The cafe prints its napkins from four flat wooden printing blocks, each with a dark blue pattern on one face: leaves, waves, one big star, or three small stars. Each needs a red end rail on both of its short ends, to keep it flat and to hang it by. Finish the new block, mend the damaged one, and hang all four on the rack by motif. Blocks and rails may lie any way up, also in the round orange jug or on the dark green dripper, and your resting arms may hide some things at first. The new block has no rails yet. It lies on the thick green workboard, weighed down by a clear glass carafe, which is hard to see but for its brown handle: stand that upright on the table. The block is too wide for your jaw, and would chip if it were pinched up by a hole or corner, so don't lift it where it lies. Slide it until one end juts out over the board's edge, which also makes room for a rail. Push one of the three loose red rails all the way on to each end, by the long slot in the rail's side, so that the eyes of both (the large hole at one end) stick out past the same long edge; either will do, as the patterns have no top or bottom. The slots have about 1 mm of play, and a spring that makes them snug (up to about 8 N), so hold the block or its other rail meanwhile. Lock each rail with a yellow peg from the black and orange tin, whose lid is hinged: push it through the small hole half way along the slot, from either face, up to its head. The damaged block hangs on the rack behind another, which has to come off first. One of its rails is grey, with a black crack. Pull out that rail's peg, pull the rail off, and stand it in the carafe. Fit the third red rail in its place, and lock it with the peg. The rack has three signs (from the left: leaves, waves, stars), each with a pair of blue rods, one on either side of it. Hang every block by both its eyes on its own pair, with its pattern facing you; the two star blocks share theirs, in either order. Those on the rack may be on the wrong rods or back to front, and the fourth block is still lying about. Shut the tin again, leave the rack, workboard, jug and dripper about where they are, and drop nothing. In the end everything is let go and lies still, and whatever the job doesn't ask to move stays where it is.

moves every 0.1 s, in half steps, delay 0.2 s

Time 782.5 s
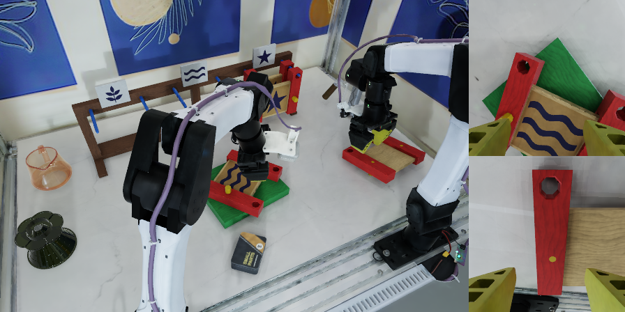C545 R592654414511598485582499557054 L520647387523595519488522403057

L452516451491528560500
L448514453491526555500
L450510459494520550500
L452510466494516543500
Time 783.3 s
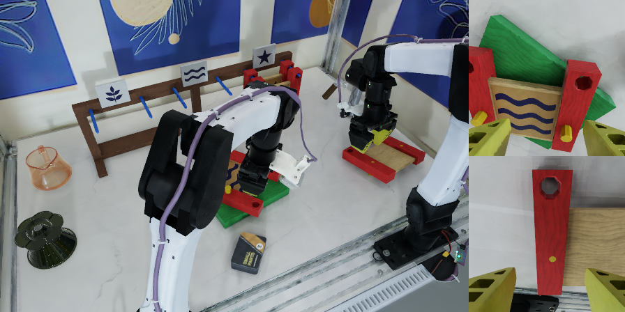C545 R592654414511598485582499557054 L516649378492599514462510408057

L457512464492512534500
L459508469494508528500
L463502475494506524500
L462504477495504522500
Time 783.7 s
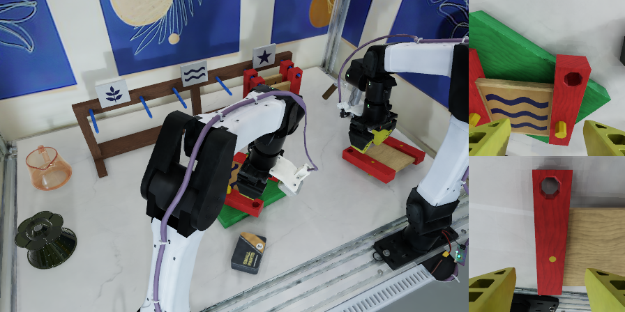C545 R592654414511598485582499557054 L515650376486598514457507410057

L464502478496504520500
L466502478494504519500
L468502479495504517500
L473500482495504515500
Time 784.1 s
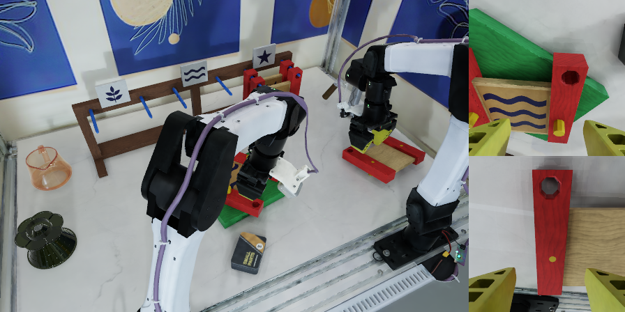C545 R592654414511598485582499557054 L514650375483598514457506410057

L481498488498504510500
L490494493
L496492498
L500492500
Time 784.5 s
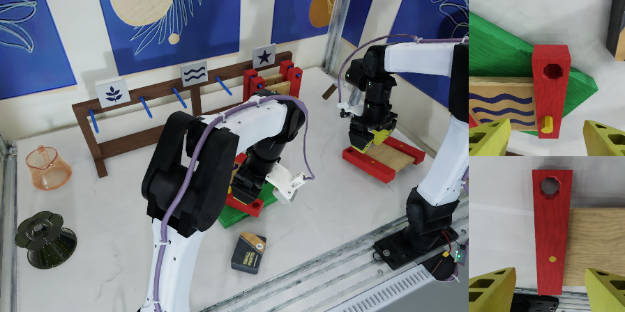C545 R592654414511598485582499557054 L510651373477597512455500411057

L500492500
L502492501
L502494501
L502496501
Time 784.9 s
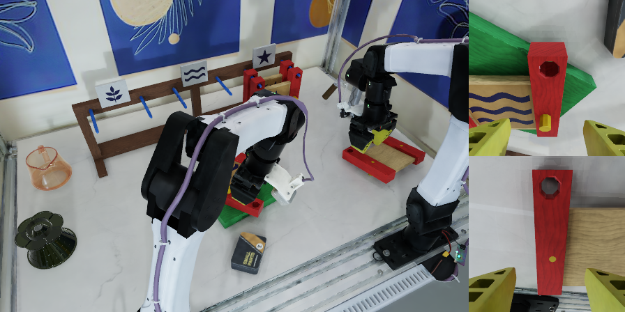C545 R592654414511598485582499557054 L510651373476596512454499411057

hold
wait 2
R508514491 L497518503
R512524481 L494532504500498500500
R516528479 L494536508
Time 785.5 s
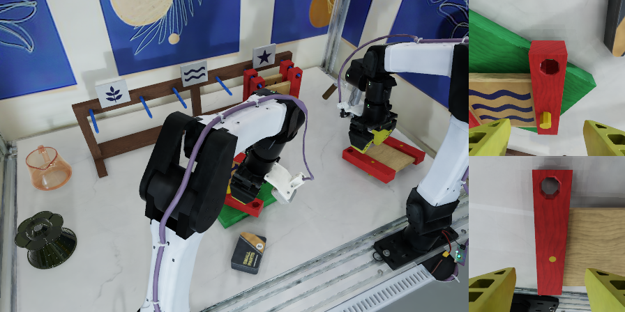C545 R592654413511598485582499557054 L510651372476596512454500411057

R512528483 L499532517
R508524492 L502530520505498498500
R507524494 L499530522
R506520496 L499526522
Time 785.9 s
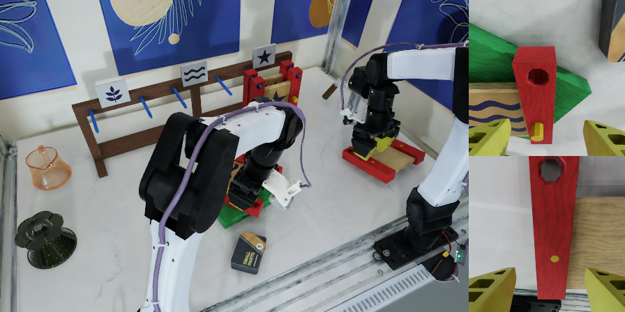C545 R594658410511598484582500557054 L509655371475596511454498411057

R505518498 L497528521
R505518498 L494532519
R505520498 L493536516
R505520498 L495536517
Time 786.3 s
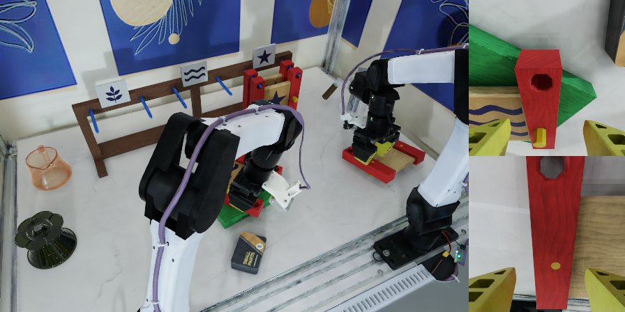C545 R595661409511598484582500557054 L509656371476596512454499411057

R503514499 L496530518
R503510499 L498526519
R503506499 L497524516
R503506499 L495522515
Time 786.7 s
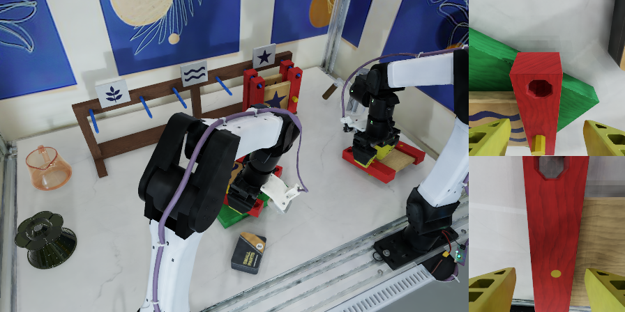C545 R595663409511598485582500557054 L508658372476596512454499411057

R503506497 L496522514
R503504497 L496522514
R503504497 L495522511
L497520507
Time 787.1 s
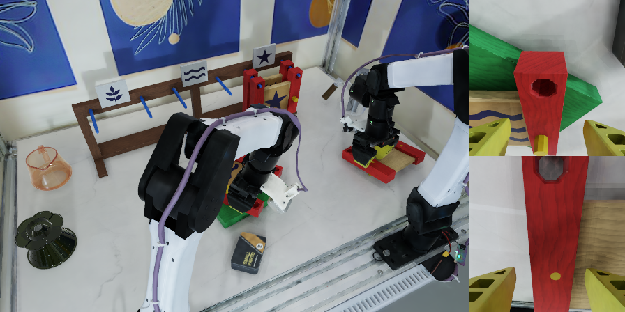C545 R595664409511598485582500557054 L508658372476596513454501411057

L498512504
L499506502
hold
hold
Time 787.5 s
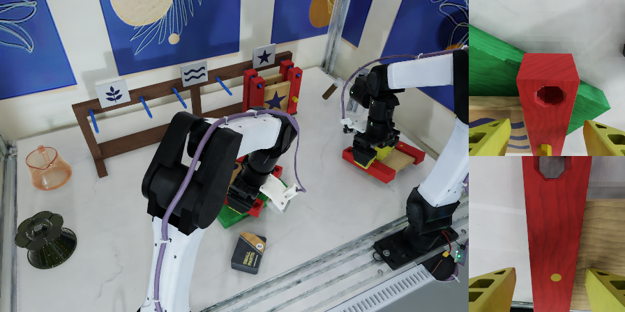C545 R596664408511598485582500557054 L508661374476596512455500411057

hold
hold
R500500500500500500460 L501500498500500500460
R500500500500502500460 L501500498500500500460
R500500500500502500466 L501500498500500500464
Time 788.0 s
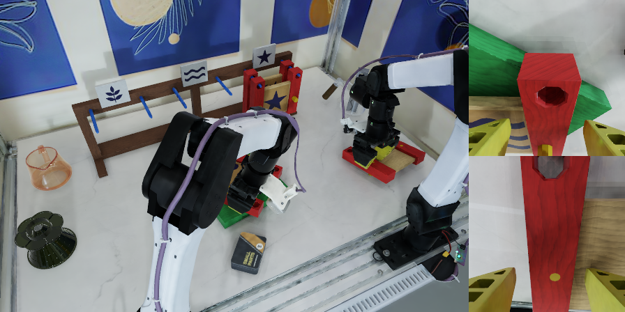C545 R596664408511598485582499557044 L508661374476596512455500411047

R498500499499500502468 L501500498500500500469
R498500499499500502468 L499500497500500500469
R498500499499500502468 L499500497500500500469
hold
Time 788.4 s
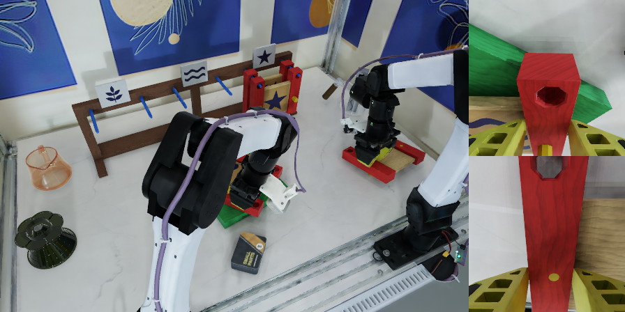C545 R596664409511598485582499557033 L508661374476596513455500411032

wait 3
L499480497
L499460497
L500442500503498499490
L498422504
L501410518517488496490
L502406531529478493490
L502410545541468492490
L502404555551462489490
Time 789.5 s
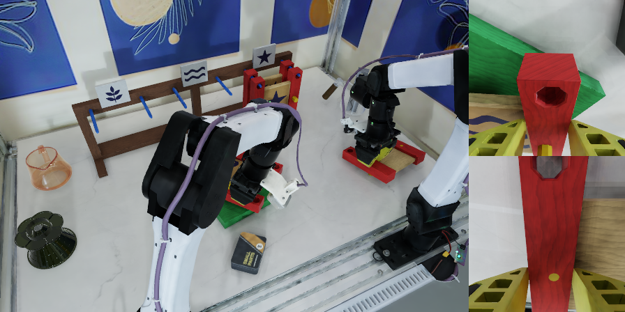C545 R596664409511598485582499557033 L508657374475596512455499410032

L504400565558458486490
L508396571564456482490
L512396577570456480490
L514398578572454479490
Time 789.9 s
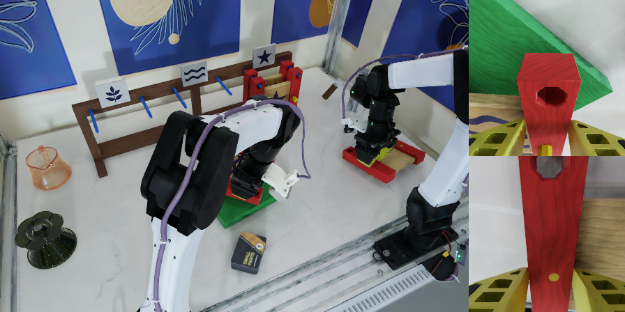C545 R596664409511598485582499557033 L507654377472594518468509406032

L515400576571454478490
L515404574571452477490
L517406571570454476490
L516406568570454474490
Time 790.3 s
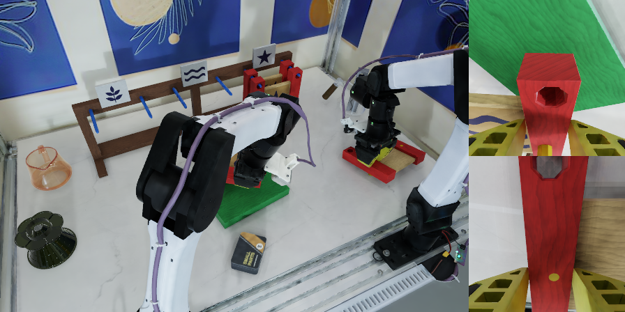C545 R596664409511598485582499557033 L507649384471590532487529405032

L515406566571454472490
L513406565572454470490
L513402565573454469490
L514398567574454467490
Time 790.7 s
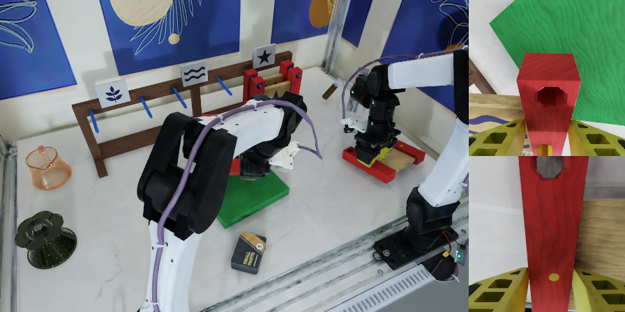C545 R596664409511598485582499557033 L509648390469585543506546412032

L514396567574454465490
L514396567573454464490
L511398564571454461490
L509402563571454461490
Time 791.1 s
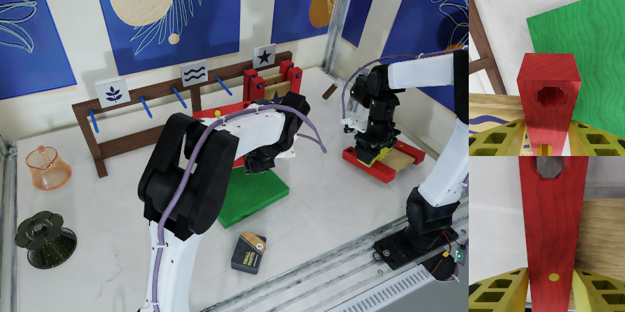C545 R596664409511598485582499557033 L509646396468579553526561425032

L508406560571456461490
L508408560570456461490
L509410559570456459490
L508410560570456459490
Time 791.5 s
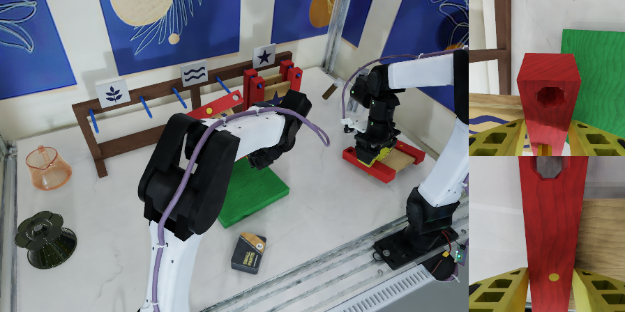C545 R596664409511598485582499557033 L510644401466572561546569444032

L506416557569456458490
L504420556567458457490
L502428555565458456490
L500432555564458458490
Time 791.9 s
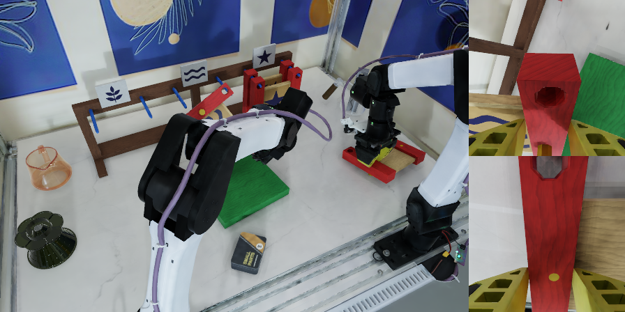C545 R596664409511598485582499557033 L510640406465564569564570467032

L500436555564460458490
L498438554563460456490
L495438552563460456490
L493436551564460454490
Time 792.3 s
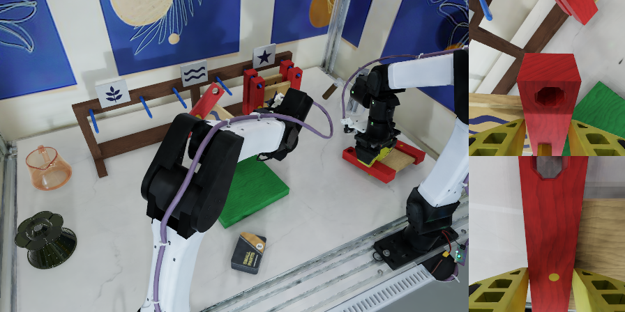C545 R596664409511598485582499557033 L511639410464557574577563490032

L488436552566462455490
L485438550567462453490
L484440552565462452490
L486438553566464450490
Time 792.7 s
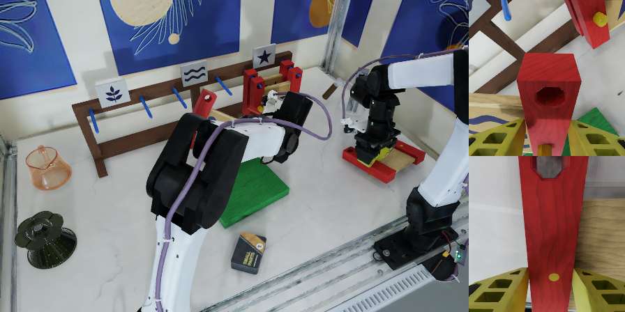C545 R596664409511598485582499557033 L511639415462550578587549511032

L486440553566466450490
L484440552567468451490
L481448553563472456490
L481452553556476461490
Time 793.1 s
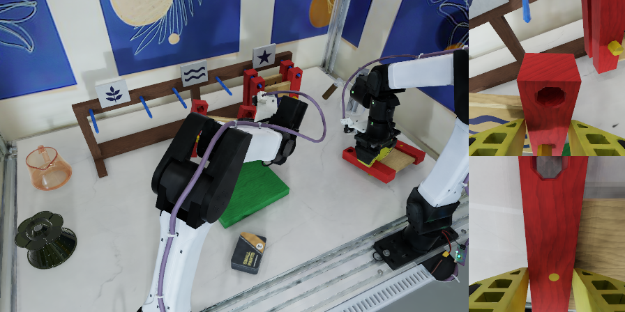C545 R596664409511598485582499557033 L509640420460543581591529529032

L485452544547480468490
L488456538538486477490
L491452535534488482490
L491446535531490483490
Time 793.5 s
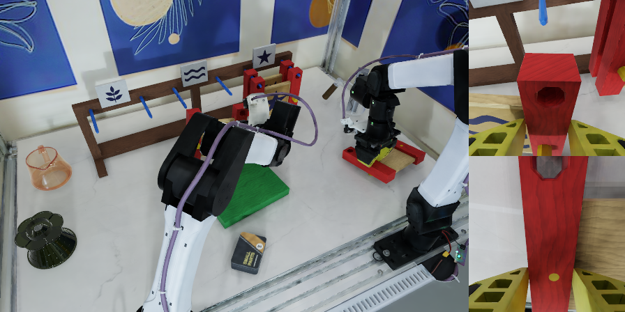C545 R596664409511598485582499557033 L507643425458537583591513540032

L490446533531492485490
L492442534528492486490
L496442535528494486490
L497444538527494488490
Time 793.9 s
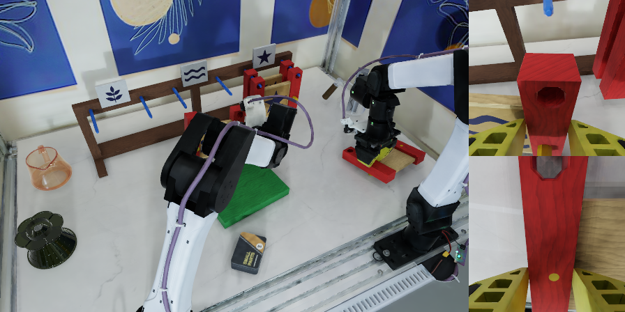C545 R596664409511598485582499557033 L505645426457536583590511542032

L501440538528496486490
L504432535530496487490
L505430533527498488490
L508430532527498488490
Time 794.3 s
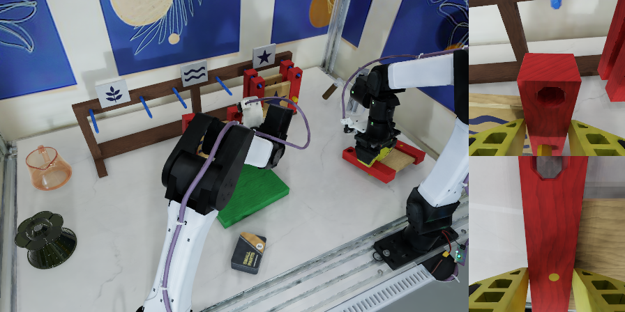C545 R596664409511598485582499557033 L503647427456535583590510543032

L508432532527498488490
L509432530527498488490
L508436527525498489490
L505448519519498491490
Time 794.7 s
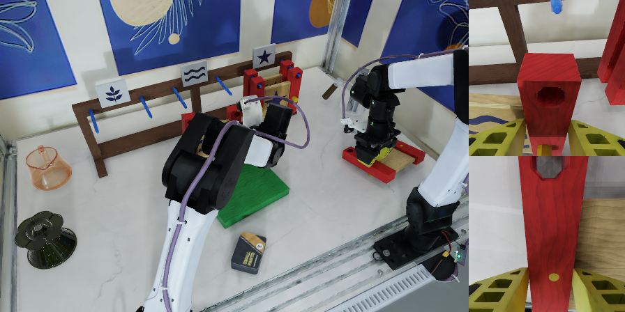C545 R596664409511598485582499557033 L503646429456534583589508544032

L502466510513498495490
L501482503508498497490
L498490499
L498494499
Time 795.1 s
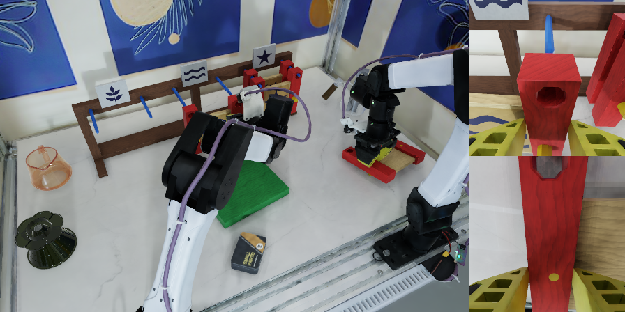C545 R596664409511598485582499557033 L505639432457529586590501544032

L497496497
L497496497
L497496497
L499496497
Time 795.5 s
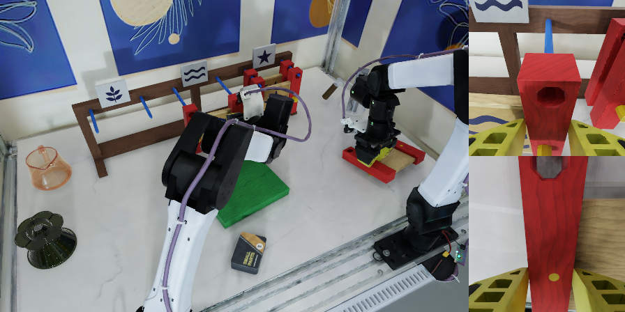C545 R596664409511598485582499557033 L505639432457528586589500545032

hold
hold
hold
hold
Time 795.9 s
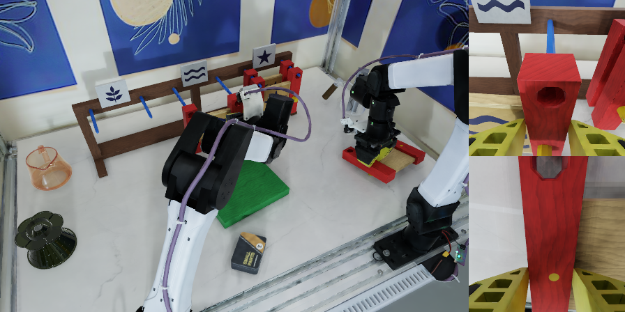C545 R596664409511598485582499557033 L504639432456527586589500545033

L498498504
L497498507
L495498511
L494498515
L492498518
L494504519498502504490
L496510520
L497516521496502505490
L497516523496504505490
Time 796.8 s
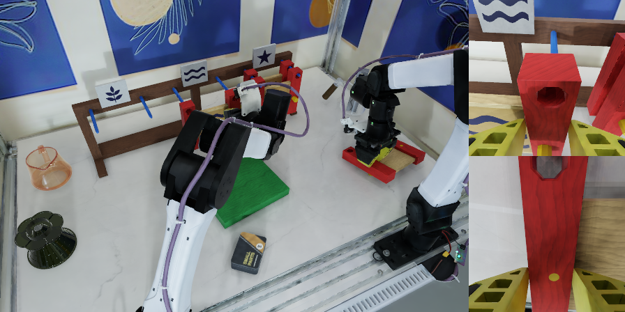C545 R596664409511598485582500557033 L503636433455526586588498547033

L500500500500500500490
hold
hold
hold
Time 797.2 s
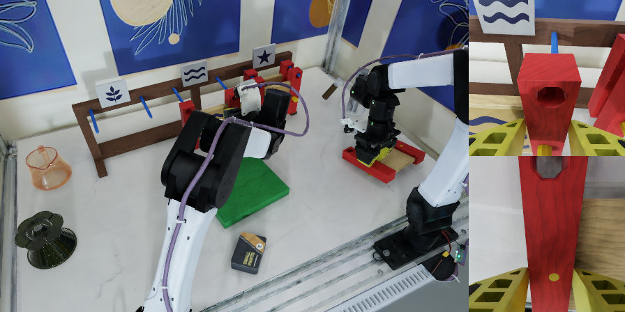C545 R596664409511598485582500557033 L502636434455526585588498547033

L503504499
L505508498497502503490
L506510496
L508514497496504505490
L507518499496504505490
L507522499496504505490
L507522499496504505490
L507522499496504505490
L507522499496504505490
L507522499496504505490
L504520500496502505490
L504520500497502503490
L503518499
L501516498
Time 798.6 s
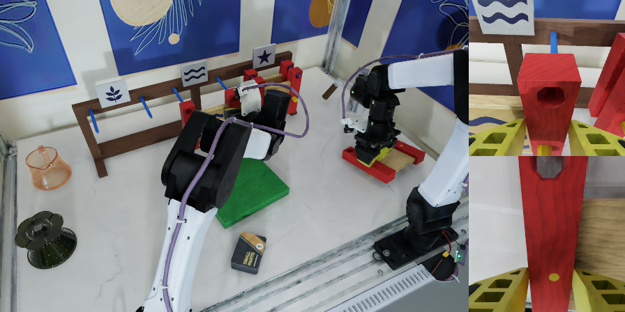C545 R596664409511598485582500557033 L502636434455525586588500547033

L501514498
L500508500
hold
hold
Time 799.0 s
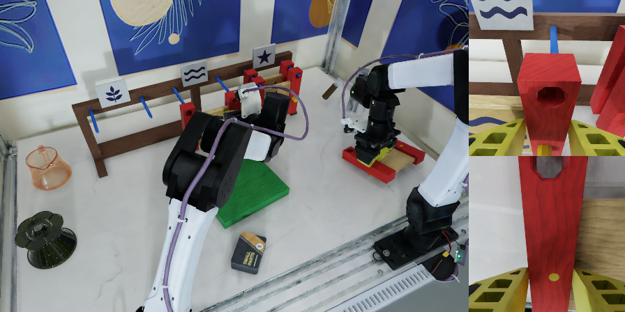C545 R596664409511598485582500557033 L502638434455525585588501547033

hold
L503502503
L501504507
L501506512
L500504515
L503496519
L501490522
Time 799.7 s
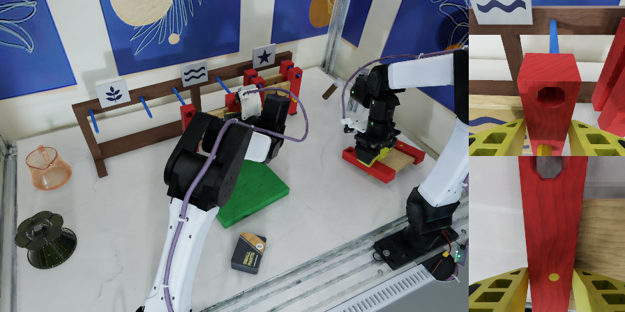C545 R596664409511598485582500557033 L502640434454526585588502547033

L499490528
L500500500500500500490
L500500500
hold
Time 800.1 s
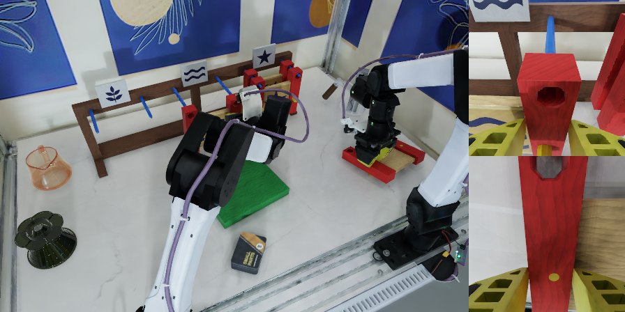C545 R596664409511598485582500557033 L503641434454526585588503547033

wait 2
L498492499502502496490
L498486499502502495490
L498482499504502495490
L497474503505502493490
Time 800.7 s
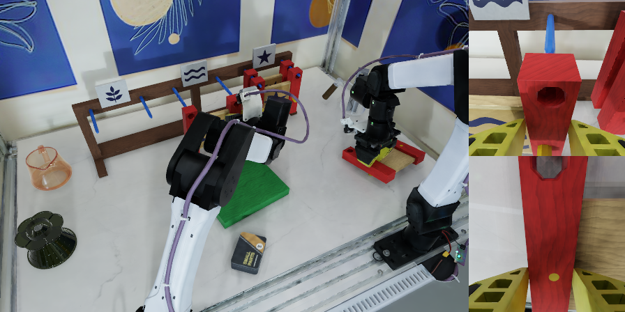C545 R596664409511598485582500557033 L503642434455527585589503546033

L495470507505500493490
L494466508507500494490
L492466509507500494490
L490464513507500494490
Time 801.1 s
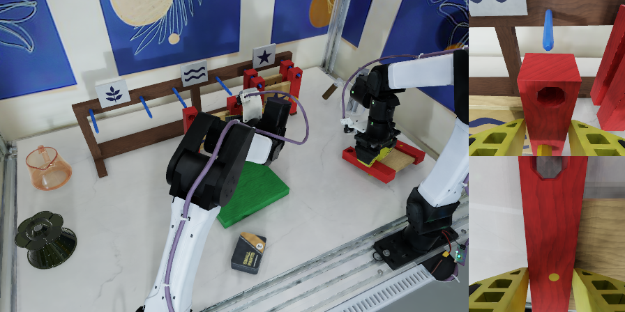C545 R596664409511598485582500557033 L503643434455527585589503545033

L492464514507500494490
L492464514507500494490
L494462515506500496490
L494462513506500496490
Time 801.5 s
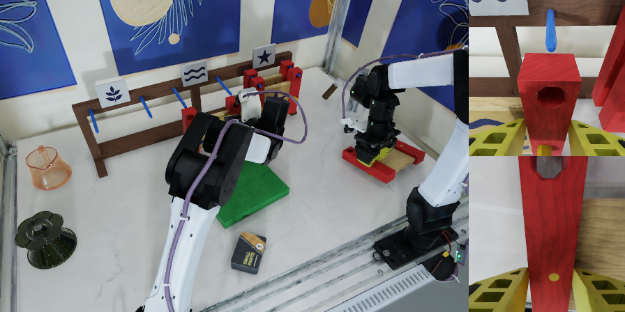C545 R596664409511598485582500557033 L503643434456528585589503545033

L496462514506500496490
L496462514506500496490
L497462512506500496490
L497462512506500496490
L497464512507500494490
L498464510509500495490
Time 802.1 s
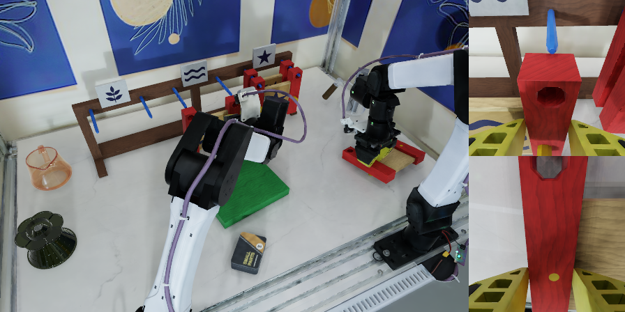C545 R596664409511598485582500557033 L502643435456528585589503545033

L498464510511498494490
L499464508511498494490
L499466508511498494490
L499466508511498496490
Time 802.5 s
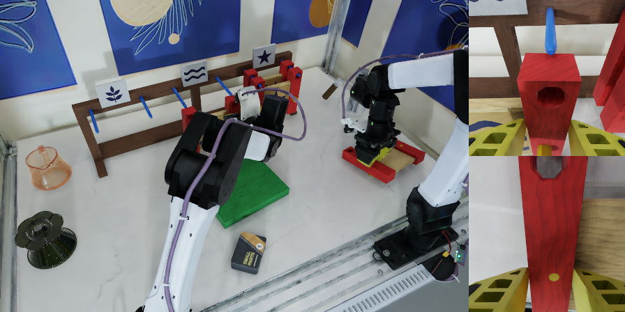C545 R596664409511598485582500557033 L502643435456529585589504545033

L499466508511500496490
L499468506511500496490
L499470506511498496490
L500470504511498496490
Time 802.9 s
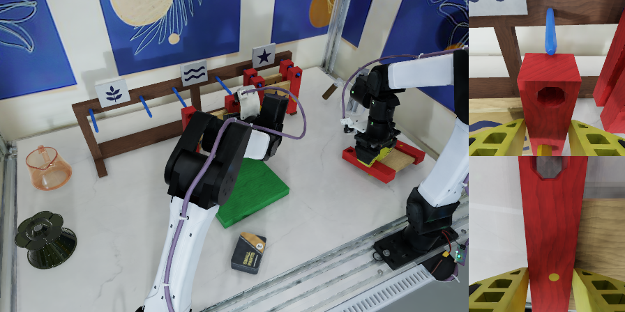C545 R596664409511598485582500557033 L502642435456530585589504545033

L504478495511498496490
L507488488511498496490
L508488486511498496490
L511490481511498496490
L514490473511498496490
L515484471511498496490
L515478471511498496490
L511472474508498497490
L508468477508496497490
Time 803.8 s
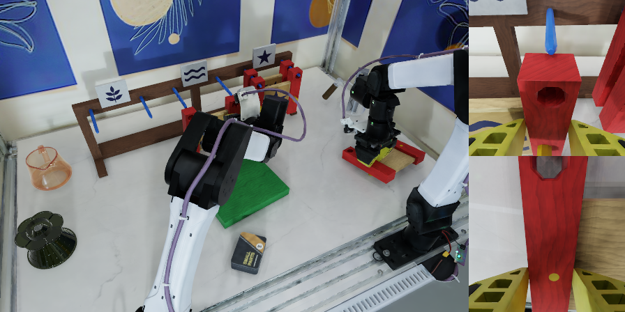C545 R596664409511598485582500557033 L502643435456529585589503545033

L504466482508496497490
L502466486508496497490
L505466485508498497490
L507466484508498497490
L507466484508498497490
L507466484508498497490
L509466484508498497490
L507466484508498497490
L506466485508498497490
L502466486508496497490
L500468489508496497490
L498476495508496497490
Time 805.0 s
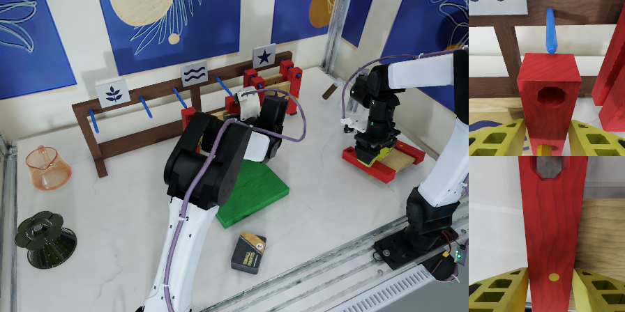C545 R596664409511598485582500557033 L502642434457529585590503544033

L495534498491498505490
L500614500469502515490
L502640505462504518490
L502638505462504518490
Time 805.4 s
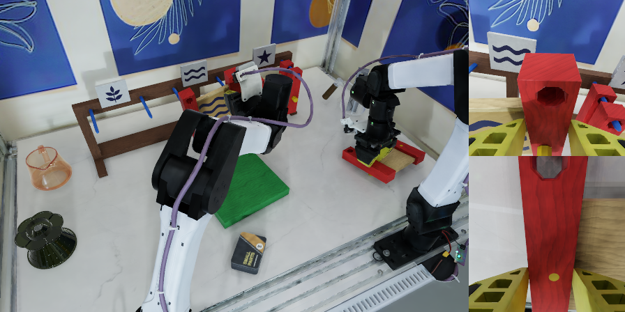C545 R596664409511598485582500557033 L503620433456514589588485546033

L503632503462504516490
L503628503462504516490
L501628503462504516490
L501628503462506518490
